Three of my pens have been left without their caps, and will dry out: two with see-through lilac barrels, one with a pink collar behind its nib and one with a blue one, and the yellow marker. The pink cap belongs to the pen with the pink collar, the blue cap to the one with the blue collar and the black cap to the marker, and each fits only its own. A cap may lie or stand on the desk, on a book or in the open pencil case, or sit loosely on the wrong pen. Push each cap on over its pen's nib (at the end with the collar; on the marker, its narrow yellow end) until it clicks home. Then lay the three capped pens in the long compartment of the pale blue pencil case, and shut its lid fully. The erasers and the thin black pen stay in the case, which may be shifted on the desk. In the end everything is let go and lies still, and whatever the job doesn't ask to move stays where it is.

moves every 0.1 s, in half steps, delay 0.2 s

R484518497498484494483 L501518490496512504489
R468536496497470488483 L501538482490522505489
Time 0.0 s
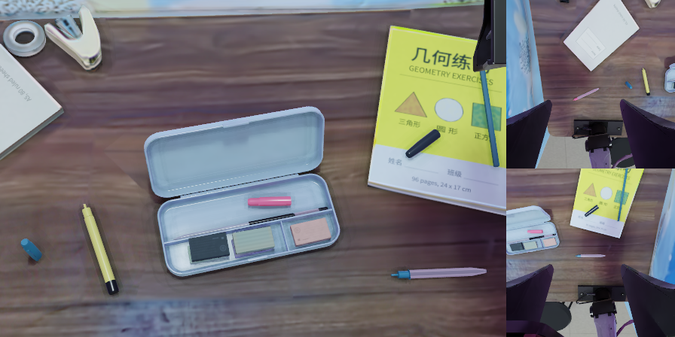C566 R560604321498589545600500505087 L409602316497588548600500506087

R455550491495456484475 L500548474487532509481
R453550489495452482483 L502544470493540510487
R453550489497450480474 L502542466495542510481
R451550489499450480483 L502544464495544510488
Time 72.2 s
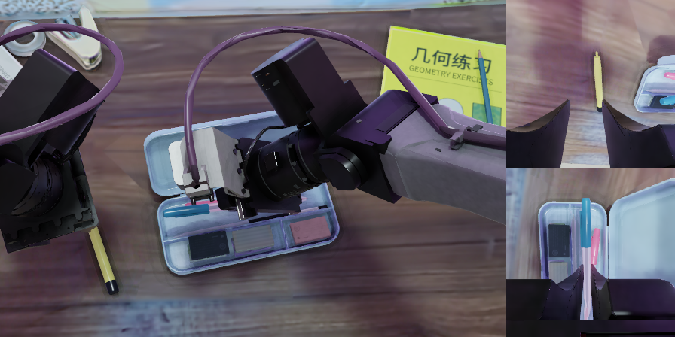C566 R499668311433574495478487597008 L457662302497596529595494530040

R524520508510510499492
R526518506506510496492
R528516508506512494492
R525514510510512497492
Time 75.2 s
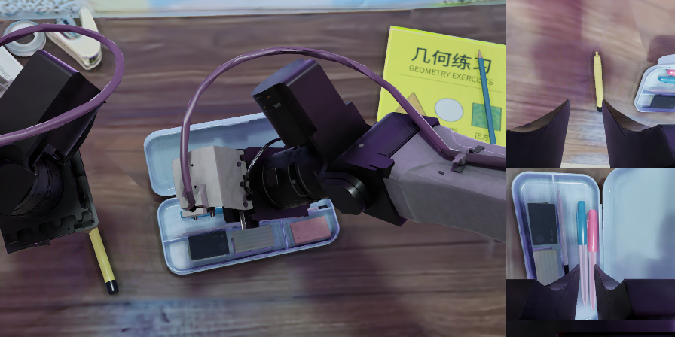C566 R504671314442581510482476595017 L457662301497596529595494529040

R494442506 L501502510502490506500
R522446507503494492505 L503500512502490506500
R549456509503488482505 L507494518504490504500
R555472512505486482500 L511490521504490502500
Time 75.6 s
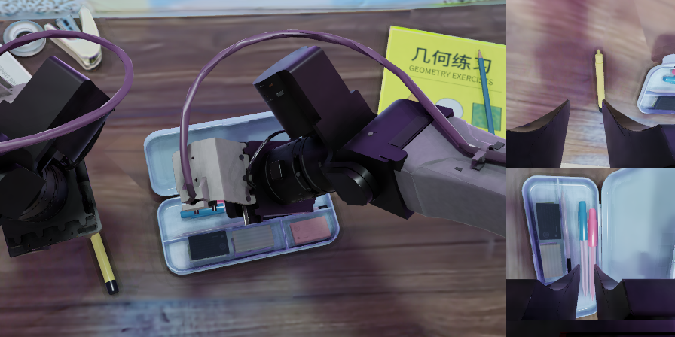C566 R505664312444583508480478595019 L457663300494596528595498530040

R566480528509486481506 L514486525506490500500
R576484535509484479506 L516484527508490501500
R574486537509484479500 L516484527508490501500
R573488543509482479507 L516486527508490501500
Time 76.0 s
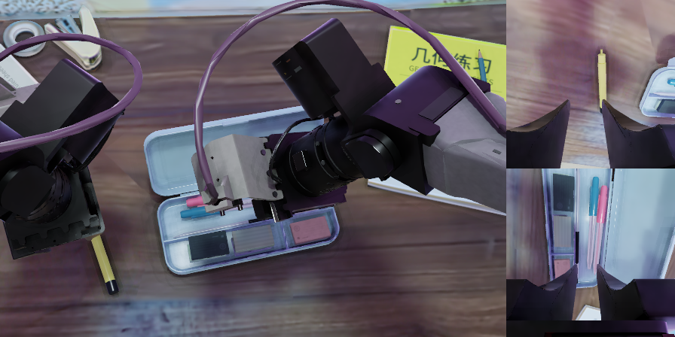C566 R516660312455589502470482594027 L457663300491596527595500532040

R577494543508482476507 L516488527508490501500
R577500545508482476500 L516488525506492500500
R581510546506482472506 L516490525506492500500
R585520546504480470506 L518490525506492500500
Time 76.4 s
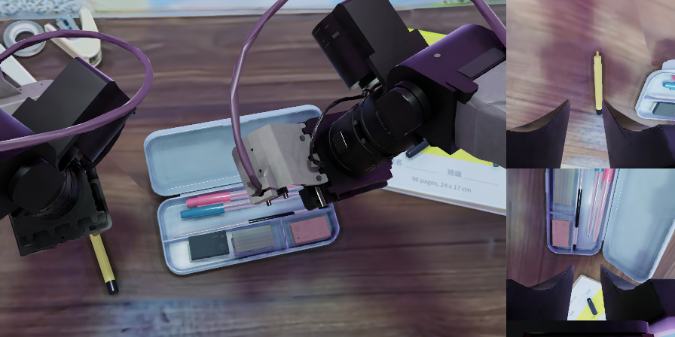C566 R528656317465594502461483591034 L459663301489596527594501533040

R583526544502482470500 L518492523508492501500
R585530544500480468500 L518492523508490501500
R581530542500482470500 L516494523508490501500
R578530537500482472500 L514494525506490500500
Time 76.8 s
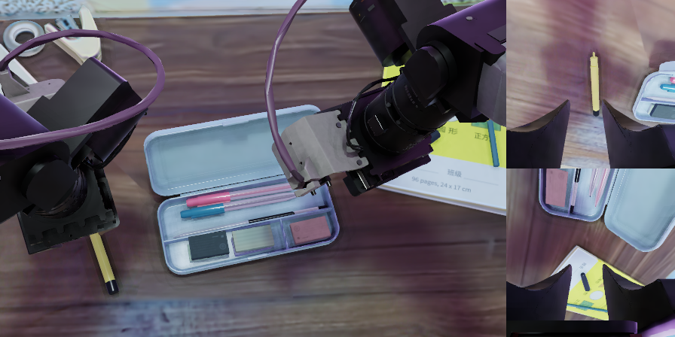C566 R540657323478597502452487587039 L460664302488595527594502534040

R560526526498486476500 L512492523506492498500
R551526521497488478500 L514490523508492499500
R547528521497490480500 L515490521508494499500
R547528517495494482500 L515492521506494498500
